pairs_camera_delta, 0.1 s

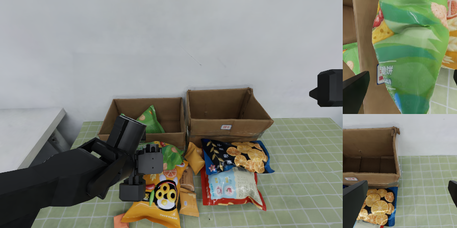R 351 -44 339, 2 -1 100, 100 -1 -2, 86. L -89 131 476, 15 15 98, 2 99 -15, 86. Camera 570, -2 -73 -68

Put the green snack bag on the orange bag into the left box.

L: position x=+2 y=+1 z=+11 rotation rx=+0.0 ry=-0.3 rz=-0.2
